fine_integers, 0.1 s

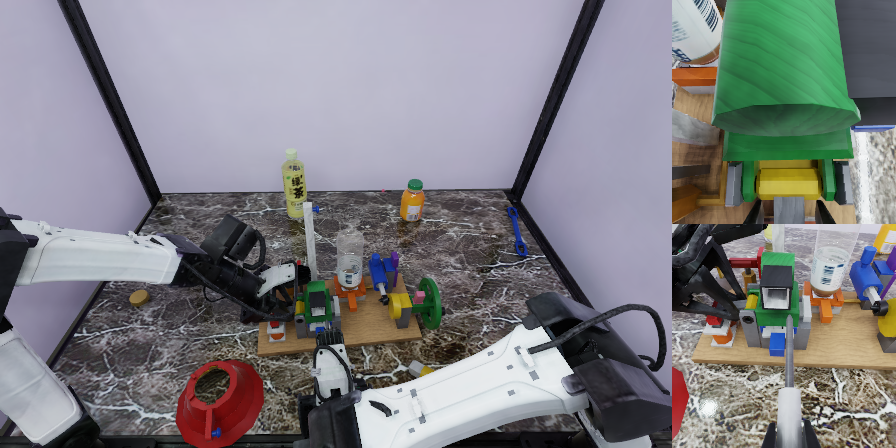R 89 6 119, 88 10 -47, 12 -99 1, 14. L 244 97 69, 7 -65 -75, -99 -10 -1, 30. Camera -171 -6 653, 76 1 -65, 0 -100 -1
8866,563,11855,-26469,-1613,-15867,1383,24376,9742,6939,19080,-17274,7229,3034

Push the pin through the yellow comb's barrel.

8866,564,11855,-26469,-1613,-15867,0,24364,9855,6843,19080,-17274,7229,456
